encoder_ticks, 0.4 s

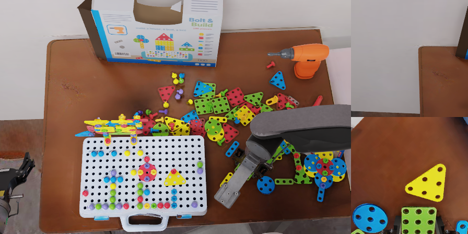R joints 72 57 -109 -116 -7 32 59, 282 -195 14, 0 -1 -100, 87 49 -1, 44. L joints 8 19 -21 -118 3 55 -41, 466 329 168, 79 -18 -59, -24 -97 -2, 70. Camera 120 67 1089, 31 -12 -94, -36 -93 0
2864,2696,807,733,1971,2416,2721,44,2141,2261,1813,711,2080,2670,1585,70

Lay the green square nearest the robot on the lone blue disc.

2879,2726,821,697,1989,2450,2733,33,2141,2261,1813,711,2080,2670,1585,70
